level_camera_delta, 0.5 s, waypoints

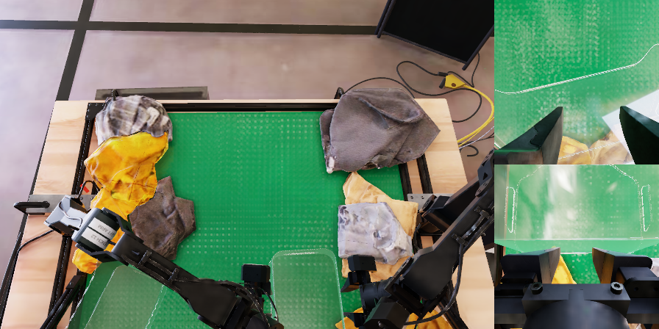R 223 943 91, -43 90 -2, -3 0 100, 41. L 51 952 87, 47 86 17, 5 -22 97, 40. Camera 1032, 0 91 42, 100 0 0

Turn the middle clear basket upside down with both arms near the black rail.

R495498502501501502499 L505498500500500498499
